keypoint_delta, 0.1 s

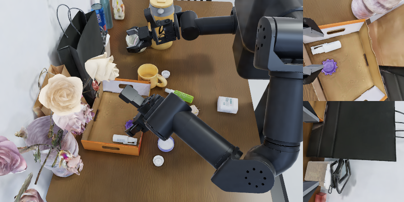R -132 782 951, -97 25 -6, -7 -2 100, 107. L -80 832 530, -51 83 22, 44 4 90, 59. Camera 950, -1 79 61, 100 1 0

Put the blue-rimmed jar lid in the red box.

L525495488533509516496505499
